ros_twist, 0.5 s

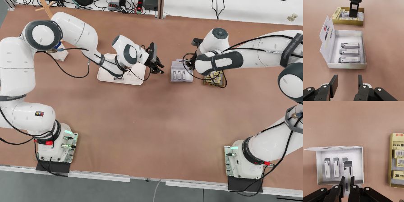R 463 -217 115, 13 10 -99, 1 -99 -10, 14. L 465 -34 75, -1 -73 -68, -100 -4 5, 40. Camera -210 -8 1085, 41 2 -91, 9 -100 2

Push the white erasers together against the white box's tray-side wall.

right_twist: {linear: {x: -0.001, y: -0.001, z: -0.033}, angular: {x: -0.07, y: -0.02, z: 0.00}}
right_gripper: {position: 0.000}
left_twist: {linear: {x: -0.001, y: 0.000, z: 0.000}, angular: {x: 0.00, y: -0.01, z: -0.01}}
left_gripper: {position: 0.040}
